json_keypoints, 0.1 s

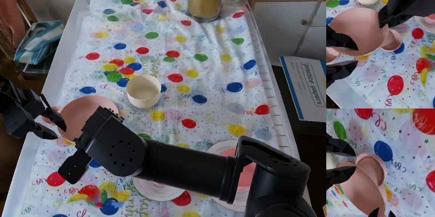R 483 -64 29, 56 4 -83, 48 80 36, 23. L 481 82 43, 11 -38 -92, -55 74 -38, 23. Camera 16 -203 699, 64 0 -77, 0 -100 0
{"right": {"points": [415.7, -67.9, 128.6, 472.5, -80.8, 21.4, 493.3, -46.4, 37.0]}, "left": {"points": [468.0, 127.8, 153.4, 469.4, 97.8, 35.2, 493.4, 65.5, 51.7]}}

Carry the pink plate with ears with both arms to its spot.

{"right": {"points": [415.7, -67.7, 128.8, 472.4, -80.7, 21.5, 493.4, -45.9, 37.2]}, "left": {"points": [468.4, 125.7, 148.4, 469.3, 96.1, 30.1, 493.5, 63.2, 46.7]}}
